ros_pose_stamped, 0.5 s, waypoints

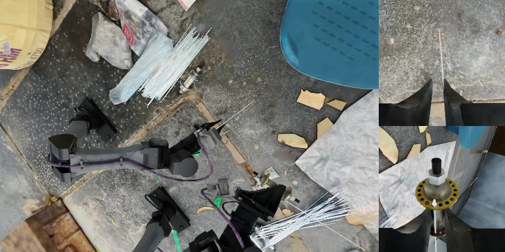R 484 -324 196, 81 30 -50, 47 17 86, 16. L 441 -102 72, 86 -9 -51, -10 -99 1, 15. Camera 654 -82 758, -41 6 -91, 69 -64 -35
right_pose: {position: {x: 0.4843, y: -0.3242, z: 0.1963}, orientation: {x: 0.497, y: 0.711, z: 0.410, w: 0.284}}
right_gripper: {position: 0.0164}
left_pose: {position: {x: 0.4412, y: -0.1023, z: 0.0722}, orientation: {x: 0.868, y: -0.043, z: 0.494, w: 0.029}}
left_gripper: {position: 0.0148}

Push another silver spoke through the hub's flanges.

right_pose: {position: {x: 0.4847, y: -0.3243, z: 0.1970}, orientation: {x: 0.496, y: 0.710, z: 0.410, w: 0.285}}
right_gripper: {position: 0.0000}
left_pose: {position: {x: 0.4470, y: -0.1102, z: 0.0692}, orientation: {x: 0.856, y: -0.018, z: 0.517, w: 0.011}}
left_gripper: {position: 0.0161}
